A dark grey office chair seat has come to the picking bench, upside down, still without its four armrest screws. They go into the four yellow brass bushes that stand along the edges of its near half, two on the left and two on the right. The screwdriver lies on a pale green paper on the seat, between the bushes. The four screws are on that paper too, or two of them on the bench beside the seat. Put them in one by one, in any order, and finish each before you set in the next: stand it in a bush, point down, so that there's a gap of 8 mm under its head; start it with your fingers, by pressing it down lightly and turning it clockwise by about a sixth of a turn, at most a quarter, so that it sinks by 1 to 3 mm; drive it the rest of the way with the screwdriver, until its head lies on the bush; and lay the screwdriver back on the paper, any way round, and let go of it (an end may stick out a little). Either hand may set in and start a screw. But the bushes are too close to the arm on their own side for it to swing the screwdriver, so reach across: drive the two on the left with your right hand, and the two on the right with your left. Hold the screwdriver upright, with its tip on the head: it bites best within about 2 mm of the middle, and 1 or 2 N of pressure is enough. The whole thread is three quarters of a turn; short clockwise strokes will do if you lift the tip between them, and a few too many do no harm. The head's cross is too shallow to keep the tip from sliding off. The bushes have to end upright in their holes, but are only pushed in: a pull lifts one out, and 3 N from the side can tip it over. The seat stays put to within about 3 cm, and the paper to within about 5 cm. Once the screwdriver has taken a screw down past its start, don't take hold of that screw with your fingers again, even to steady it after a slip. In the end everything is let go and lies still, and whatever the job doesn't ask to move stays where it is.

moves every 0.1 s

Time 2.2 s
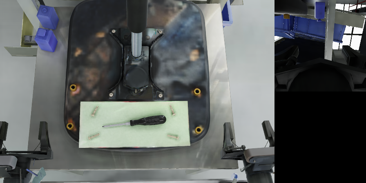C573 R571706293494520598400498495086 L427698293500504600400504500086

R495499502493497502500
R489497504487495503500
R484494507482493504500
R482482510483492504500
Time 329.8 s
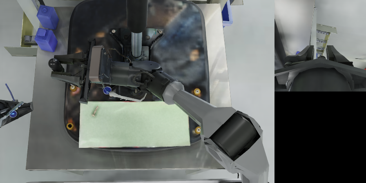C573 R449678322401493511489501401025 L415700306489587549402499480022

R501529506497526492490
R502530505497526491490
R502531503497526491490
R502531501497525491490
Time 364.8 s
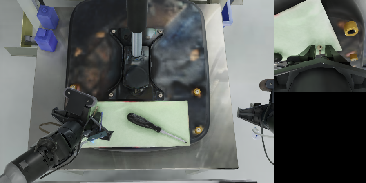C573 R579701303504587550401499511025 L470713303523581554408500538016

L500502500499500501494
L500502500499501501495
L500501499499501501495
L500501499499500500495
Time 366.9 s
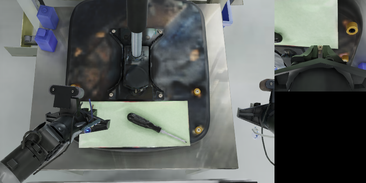C573 R579701303504587550401499511025 L468707302525584548403521513007

L494488497492482485500
L495489496492482485500
L495489496492482485500
L495489496492482485500
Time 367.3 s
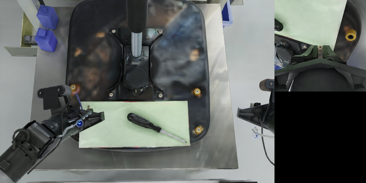C573 R579701303504587550401499511025 L466705302527585546407535491007

L495489496492482484500
L495490496492482484500
L496490495492482484500
L495492494491482485500
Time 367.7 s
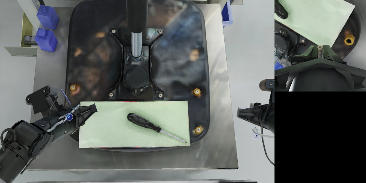C573 R579701303504587550401499511025 L464703301531584544417546470007

L495493494491482485500
L495494493490482485500
L496495493490482485500
L496496492490482484500
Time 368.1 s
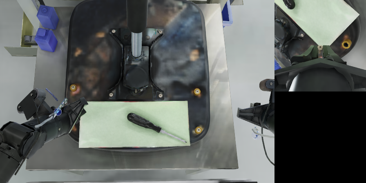C573 R579701303504587550401499511025 L461702300534584543431553450007

L496496492490482484500
L497496492490482484500
L497496491489482484500
L497497491489482484500
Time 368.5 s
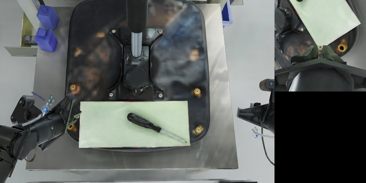C573 R579701303504587550401499511025 L459701299537582543451557434007

L498497491489482484500
L499497492489482483500
L499497492489482483500
L500497492489482483500
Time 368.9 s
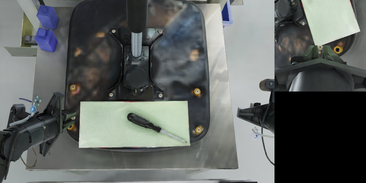C573 R579701303504587550401499511025 L457701298540581544474555421008

L501497491489482483500
L501498491489483482500
L501498491488483482500
L502498492488483481500
